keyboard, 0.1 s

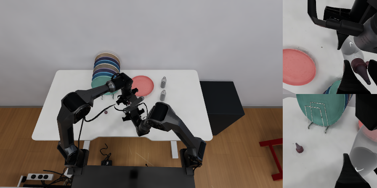R -83 907 447, -39 46 80, 90 0 44, 38. L -83 821 448, 1 100 1, -77 1 -64, 34. Camera 1011, -1 85 53, 100 1 0

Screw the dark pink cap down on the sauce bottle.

R> x38 L> q12
